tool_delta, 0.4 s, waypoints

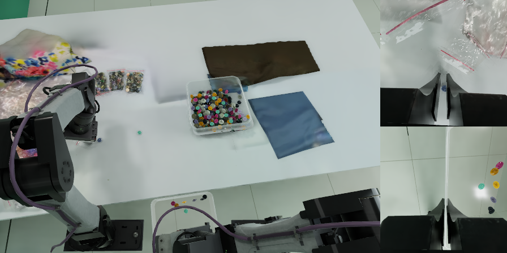R 22 828 20, -47 87 12, -10 -18 98, 2. L -312 774 300, -45 89 -10, -12 6 99, 9. Camera 1080, 1 91 41, 100 -2 0

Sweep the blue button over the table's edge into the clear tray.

R500503500497498500498 L473504491498484502501
